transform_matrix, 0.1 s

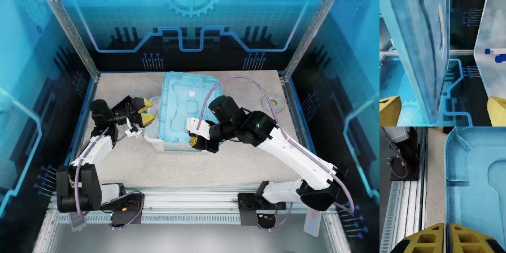R 140 -6 314, 2 74 -67, 100 -2 2, 2. L 293 155 284, 26 -97 0, 0 0 -100, 74. Camera -165 2 959, 50 0 -87, 0 -100 0
right matrix: 0.000 1.000 0.023 0.140 0.675 -0.017 0.738 -0.006 0.738 0.016 -0.674 0.314; gripper: 0.002
left matrix: -0.966 -0.001 0.259 0.293 -0.259 0.004 -0.966 0.155 0.000 -1.000 -0.004 0.284; gripper: 0.074

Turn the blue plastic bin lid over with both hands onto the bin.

right matrix: -0.015 0.999 0.038 0.140 0.687 -0.017 0.726 0.001 0.726 0.037 -0.687 0.302; gripper: 0.000
left matrix: -0.966 -0.002 0.259 0.293 -0.259 0.004 -0.966 0.155 0.001 -1.000 -0.004 0.284; gripper: 0.075
